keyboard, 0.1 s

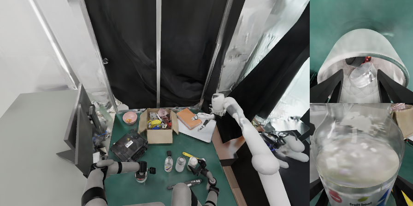R 274 1196 473, -71 13 70, 70 -2 71, 76. L -141 1210 390, -15 99 0, 1 0 -100, 46. Camera 1280, -2 72 69, 100 2 0

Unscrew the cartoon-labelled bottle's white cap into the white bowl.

R> d3 s4 L> d2 r6 s1 x1
